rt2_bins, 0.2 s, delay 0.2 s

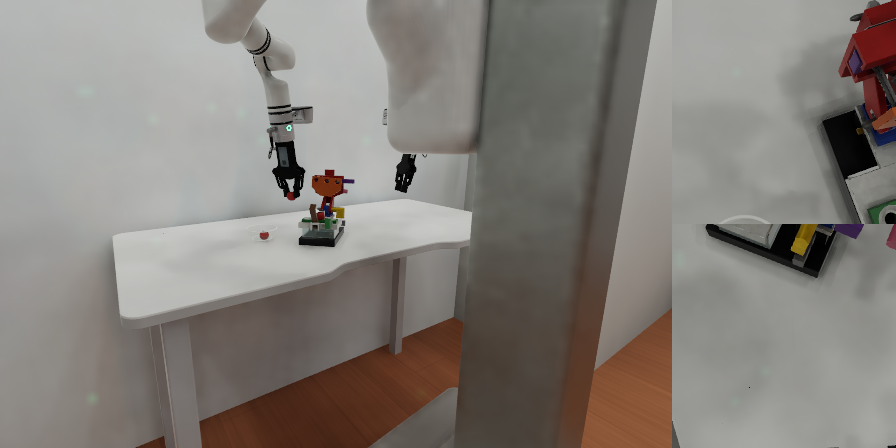R 290 -203 129, 7 20 -98, 92 -38 -1, 33. L 380 123 131, 8 -17 -98, -91 -42 0, 25. Camera -428 576 273, 78 -58 -24, -60 -80 0

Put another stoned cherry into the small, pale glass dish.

0 128 128 128 128 128 128 116 141 139 116 127 128 147 160
